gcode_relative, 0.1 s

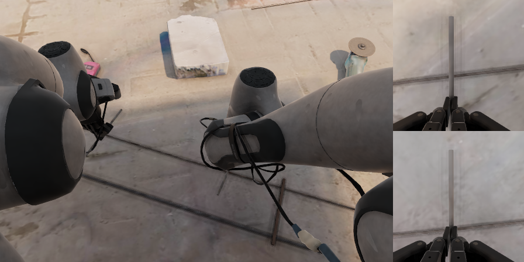R 497 -43 63, -2 2 -100, -37 -93 -1, 7. L 558 374 52, -2 -1 -100, -38 -92 2, 7. Camera 105 44 848, 52 3 -85, 6 -100 0

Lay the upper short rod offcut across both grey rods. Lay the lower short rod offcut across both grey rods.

T1 G91 G1 X-2.8 Y7.6 Z0.1 A0.1 B0.0 C0.3 S0.3
T2 G91 G1 X-1.8 Y1.9 Z-0.3 A0.2 B0.0 C0.1 S0.5
